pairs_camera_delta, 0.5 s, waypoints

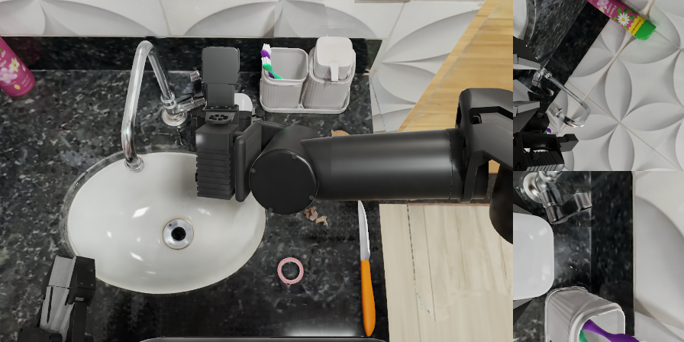R -45 -92 756, 1 -35 93, 100 1 -1, 74. L -233 123 575, 12 -94 30, 79 -9 -61, 35. Camera 757, 0 -33 -94

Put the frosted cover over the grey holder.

R: position x=-1 y=+2 z=-17 rotation rx=+0.1 ry=+0.0 rz=+0.0 grip=-41 | L: position x=+0 y=+0 z=+0 grip=+1
